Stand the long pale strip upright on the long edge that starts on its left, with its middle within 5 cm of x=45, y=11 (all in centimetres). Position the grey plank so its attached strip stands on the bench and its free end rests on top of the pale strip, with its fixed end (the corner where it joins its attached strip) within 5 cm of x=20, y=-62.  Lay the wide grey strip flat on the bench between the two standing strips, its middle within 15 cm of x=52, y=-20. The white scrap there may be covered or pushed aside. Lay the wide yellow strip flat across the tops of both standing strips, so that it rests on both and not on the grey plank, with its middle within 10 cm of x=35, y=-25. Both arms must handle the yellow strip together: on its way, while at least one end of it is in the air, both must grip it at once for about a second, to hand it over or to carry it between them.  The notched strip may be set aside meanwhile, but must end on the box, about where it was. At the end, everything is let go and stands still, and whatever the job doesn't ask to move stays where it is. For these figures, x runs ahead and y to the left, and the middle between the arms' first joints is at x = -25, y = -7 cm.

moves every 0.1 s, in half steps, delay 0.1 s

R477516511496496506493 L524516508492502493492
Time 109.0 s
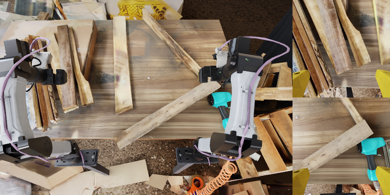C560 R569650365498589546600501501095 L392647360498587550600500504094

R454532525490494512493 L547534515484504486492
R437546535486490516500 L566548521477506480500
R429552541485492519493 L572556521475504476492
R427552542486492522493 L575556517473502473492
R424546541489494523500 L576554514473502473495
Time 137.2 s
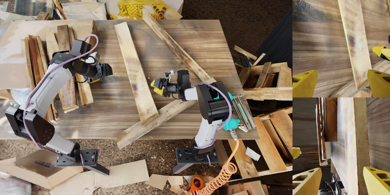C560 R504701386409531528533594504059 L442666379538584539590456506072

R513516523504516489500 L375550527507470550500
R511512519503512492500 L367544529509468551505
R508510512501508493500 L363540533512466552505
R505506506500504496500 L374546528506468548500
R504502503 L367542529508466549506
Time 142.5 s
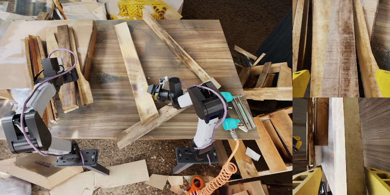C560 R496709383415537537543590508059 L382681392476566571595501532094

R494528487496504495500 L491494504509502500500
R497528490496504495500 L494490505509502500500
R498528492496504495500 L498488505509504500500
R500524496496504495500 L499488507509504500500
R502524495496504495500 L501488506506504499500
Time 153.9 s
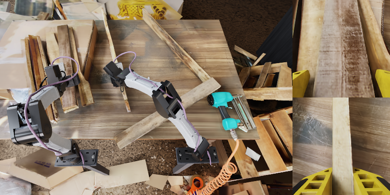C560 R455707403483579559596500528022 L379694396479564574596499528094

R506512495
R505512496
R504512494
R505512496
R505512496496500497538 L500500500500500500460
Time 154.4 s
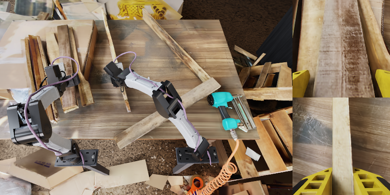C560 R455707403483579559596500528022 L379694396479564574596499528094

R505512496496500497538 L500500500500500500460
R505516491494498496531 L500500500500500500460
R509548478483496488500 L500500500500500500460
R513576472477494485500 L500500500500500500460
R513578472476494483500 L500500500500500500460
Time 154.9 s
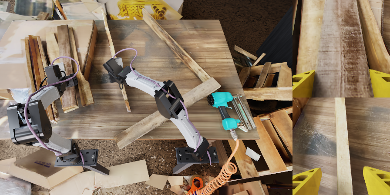C560 R454698406480573566597503526059 L379694396479564574596499528070

R512576474477494485500
R516544464480496487500 L500484500503500501490
R517498456487496491500 L500468500505500502490
R518450454494498496500 L500442500508500503490
R515418448 L501416502509500505490
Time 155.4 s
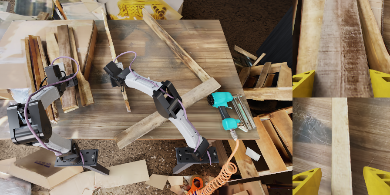C560 R456706402484580558596498528059 L379694396479564574596499528070

R516376446 L500392504513500505490
R519350447504502505500 L498372510517500507490
R517378463504502505500 L498386514521500507490
R514414478504504505500 L496400520524500508490
R517454489 L496410524526500507490
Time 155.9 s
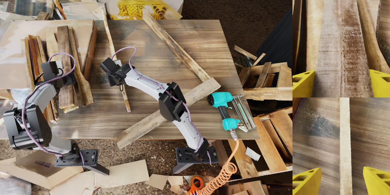C560 R456689393482580557595500530059 L380688393480568571596499528070

R514472493 L493414528527500509490
R512472497 L493414528527500509490
R508470498505504502500 L493414528529500508490
R506468499505502502500 L493418528528500507490
R504470500505502502500 L493426528526500507490
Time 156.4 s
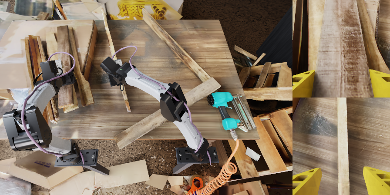C560 R458690392484582556596498529059 L380685393480567571596500528070

R502474499506502504500 L494442525521500507490
R500482500 L495466518515500504490
R498494501 L495486513510500502490
R498506501 L499496507
R497514504 L500500504
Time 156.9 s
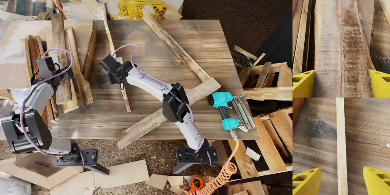C560 R459684392484579558596499528059 L379677396478559577596500528070

R496514502 L501504502
R498514501 L500506500
R498514501 L502508499
R500512500 L502508499
R498508501 L504510498
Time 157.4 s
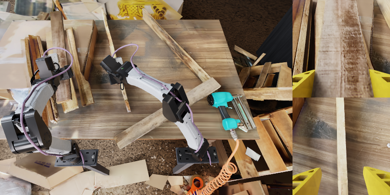C560 R458685392483579559596499528059 L379676397478558579596500528070

R500508500 L504510498
R500508500 L502510499
R500508500 L501510497
R500508500 L501510497
R500508500 L501510497
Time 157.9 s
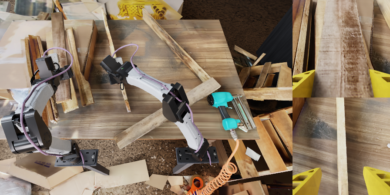C560 R458685392483579559596499528059 L379676397477558579596500528070

R500506500 L501510497
R500508500 L501510497
R500506500 L501508497
R500506500
R500506500
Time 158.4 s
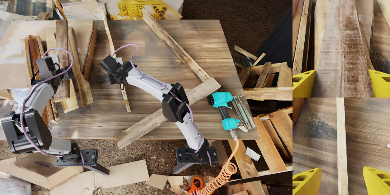C560 R458685392483579559596499528059 L379677396478558578596499528070

R500506500
R500506500
hold
hold
hold
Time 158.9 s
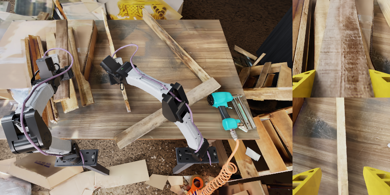C560 R458686392484579558596499528059 L379677396478558578596499528070

hold
R528498507499498498500 L528502511
R557496512499496498500 L556504524498502501490
R581488516502494499500 L577504536498504501490
R563452520505494506500 L559500529
R557422530513494514500 L553490532504500498490
R552420528514490515500 L548478535506496499490
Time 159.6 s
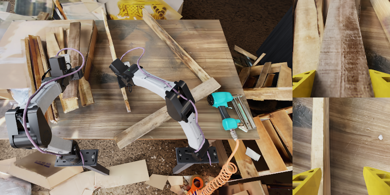C560 R470693393490583554596494528059 L392681400484561577598501520070

R570440521512490510500 L557474544507494501490
R551450518509490509500 L546476535507494501490
R555450522511490508500 L552480535506496499490
R557450521511488508500 L552482535504494500490
R571450519511488508500 L560482542504494500490
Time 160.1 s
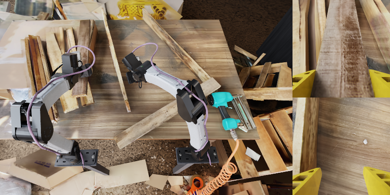C560 R482690397487582555595494531059 L404681405486561578598500517070

R553446519511490508500 L544482532504494500490
R553444521512490510500 L547486528503494501490
R554448520511488508500 L548488530503492501490
R570456517510488506500 L559488538502492504490
R554454516510490506500 L544488527501494502490
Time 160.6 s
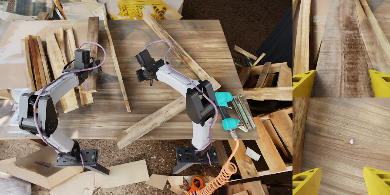C560 R496689400486582555594494533059 L417680412488560579599500515070

R555454518512490507500 L548490526
R557454517512486507500 L548492526501494502490
R570458515512486506500 L559494534500492504490
R554456516512488506500 L544496526500492504490
R553456519512488506500 L547496524499494503490
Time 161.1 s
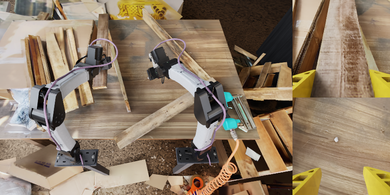C560 R511689403485582555594494535059 L431681418491559580599499511070

R554460516512486506500 L548494526499494503490
R568464516512484506500 L556494533500492504490
R554462511512488506500 L541494525500492504490
R554460514513486505500 L546498522500494504490
R554460514515484504500 L548500521498494505490
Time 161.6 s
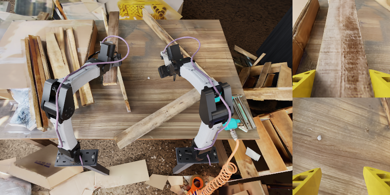C560 R525689407484582555593493536059 L444681424495559581600499507070

R566462517513482505500 L558498532498492505490
R554462514512488503500 L542498522498492505490
R554460514514486502500 L545504518498494505490
R554462514514484502500 L545512518496494506490
R566464517512482503500 L554514529497492508490
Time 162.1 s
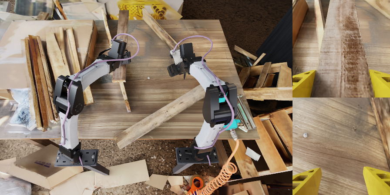C560 R538689410482581555591492541059 L458682430498559581600498504070

R554466514512486503500 L536514520497492508490
R550468516512486503500 L538520515497492508490
R551470518512484503500 L538526515497492508490
R562472523512482503500 L549528527499490507490
R553474521510486502500 L531522518499490507490
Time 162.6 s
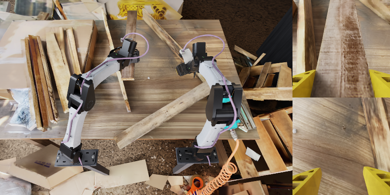C560 R551689412481580556590491544059 L470686436500559581600498502070

R553476521510486502500 L532532511497490508490
R549480518507484501500 L529534510495490509490
R553480519508484503500 L531534518499488507490
R552482515505486502500 L525532515499488507490
R525482506505488502500 L507538501496488511490
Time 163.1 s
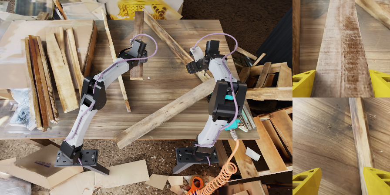C560 R565689416480579558588489546059 L481692441501559581600497501070

R501478502504488505500 L493538495496488511490
R491478500504488505500 L484534494498488510490
R489478501504490505500 L480530496500488509490
R490478503504492505500 L481530498500488509490
R492478502504494505500 L482524500502488508490
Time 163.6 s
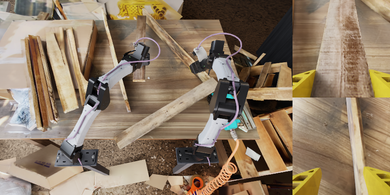C560 R568689416479579558587488548059 L484699441501561579600498500070

R494480501504496505500 L486518503503488507490
R496486500 L486524503503488507490
R497490499 L485530501502488508490
R500490500 L486530498502488508490
R500492500 L486528498500488509490
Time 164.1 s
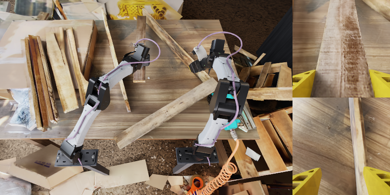C560 R567687417475578558586490550059 L484700442501560580600498500070

R500494500 L486522498500488509490
R500496500 L486516498502488508490
R502496499 L486510498502490508490
R502496499 L486504498503490505490
R502496499 L486504498503490505490
